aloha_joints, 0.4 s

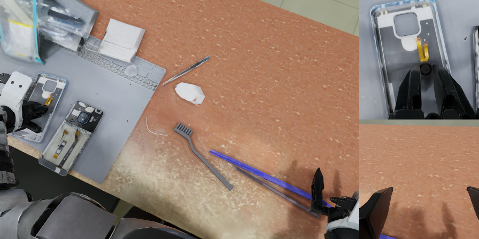R joints 1 -9 -23 -23 5 36 37, 297 -205 89, 90 27 -35, 27 -96 -4, 81. L joints 15 48 44 23 -7 30 -59, 136 436 19, 56 0 -83, 2 -100 1, 13. Camera 65 27 731, 27 15 -95, 49 -87 0
[0.263, 0.844, 0.767, 0.401, -0.117, 0.529, -1.021, 0.15, 0.015, -0.156, -0.400, -0.399, 0.092, 0.637, 0.641, 1.00]

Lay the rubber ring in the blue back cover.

[0.263, 0.844, 0.767, 0.401, -0.117, 0.529, -1.022, 0.34, 0.015, -0.156, -0.400, -0.399, 0.092, 0.637, 0.641, 1.00]
